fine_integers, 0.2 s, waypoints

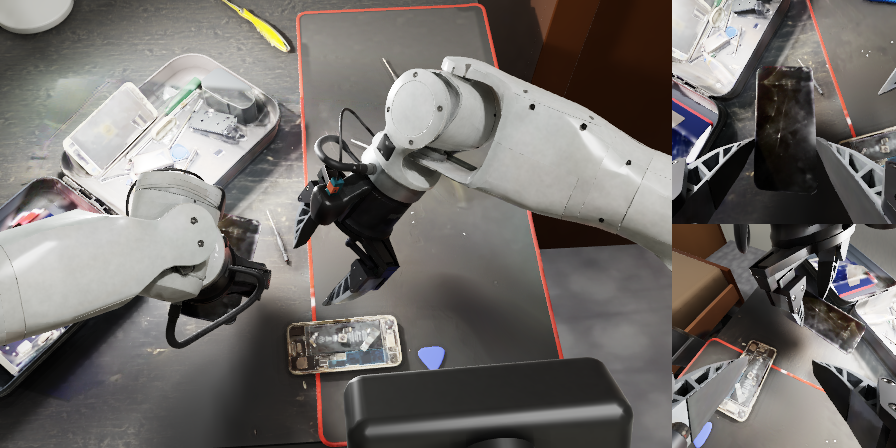R 389 65 106, -23 53 -82, 91 41 0, 79. L 389 191 82, 31 -4 -95, -24 -97 -4, 70. Camera -38 73 910, 52 -3 -86, -6 -100 0
38912,6465,10636,-14108,-21718,-4540,7913,38928,19061,8204,30723,-3897,5019,7015

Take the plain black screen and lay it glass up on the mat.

38983,6476,10651,-14111,-21728,-4532,7955,38333,17662,8108,30280,-5585,4982,6002
